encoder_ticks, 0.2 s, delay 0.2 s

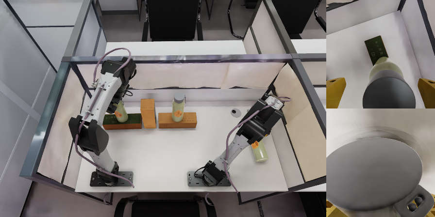R joints -45 121 84 -65 11 -45, 218 -491 22, -28 1 -96, 2 -100 -2, 57. L joints -18 98 104 -96 -24 -89, 301 208 246, 12 39 -91, 95 -31 -1, 93. Camera -190 -33 992, 51 2 -86, 0 -100 -2
1535,3423,3005,1304,2174,1535,57,1849,3158,3226,957,1777,1037,93

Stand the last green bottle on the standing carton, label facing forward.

1567,3307,3039,1193,2134,1531,16,1819,3038,3206,1019,1779,998,94
